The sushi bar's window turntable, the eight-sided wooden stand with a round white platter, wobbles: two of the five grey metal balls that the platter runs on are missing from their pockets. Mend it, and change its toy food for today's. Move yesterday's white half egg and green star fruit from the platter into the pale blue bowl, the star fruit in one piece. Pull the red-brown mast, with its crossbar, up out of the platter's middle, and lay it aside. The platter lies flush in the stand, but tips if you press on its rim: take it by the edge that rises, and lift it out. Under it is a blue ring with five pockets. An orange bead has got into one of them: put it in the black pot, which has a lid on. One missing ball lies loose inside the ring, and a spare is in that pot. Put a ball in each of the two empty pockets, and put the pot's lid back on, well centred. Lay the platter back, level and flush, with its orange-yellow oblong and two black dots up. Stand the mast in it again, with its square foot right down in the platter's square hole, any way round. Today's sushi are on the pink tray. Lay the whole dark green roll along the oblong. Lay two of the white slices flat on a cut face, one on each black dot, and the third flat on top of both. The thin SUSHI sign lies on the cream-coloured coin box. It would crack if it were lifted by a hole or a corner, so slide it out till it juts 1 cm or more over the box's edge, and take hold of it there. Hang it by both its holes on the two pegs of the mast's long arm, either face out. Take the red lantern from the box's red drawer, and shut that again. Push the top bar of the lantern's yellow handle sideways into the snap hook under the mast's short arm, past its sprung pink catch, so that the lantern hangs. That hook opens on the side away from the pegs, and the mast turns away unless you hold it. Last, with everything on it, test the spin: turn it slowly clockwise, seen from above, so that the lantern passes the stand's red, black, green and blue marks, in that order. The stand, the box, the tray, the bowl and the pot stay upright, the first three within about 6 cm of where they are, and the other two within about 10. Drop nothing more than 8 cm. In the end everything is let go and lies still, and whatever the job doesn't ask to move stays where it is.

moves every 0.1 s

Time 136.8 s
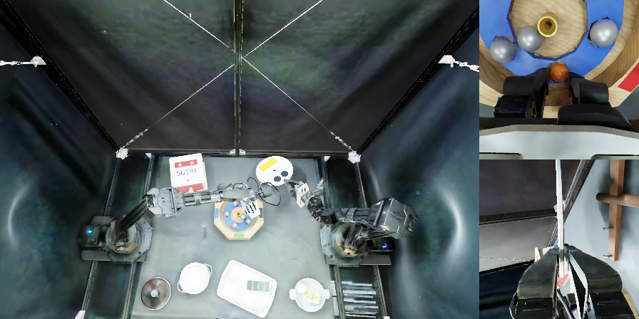C564 R553779362447532579521595476005 L515802338514599505458501591019

L502457499
L494460487500503499500
L487467475500506500500
L485479472499507501500
L482485464499509502500
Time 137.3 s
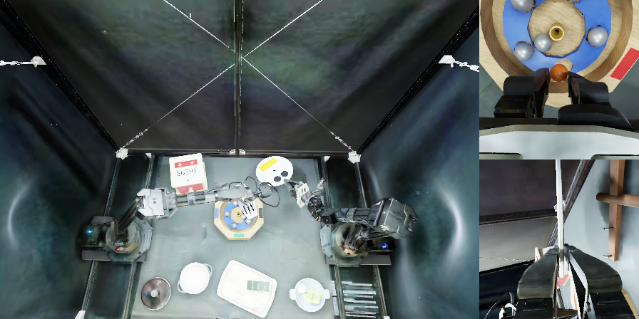C564 R553779362447532579521595476005 L511791333513599504462501593019

L477487462500510502500
L475487461500511502500
L475490461500511502500
L474493461500511502500
L479495468500509502500
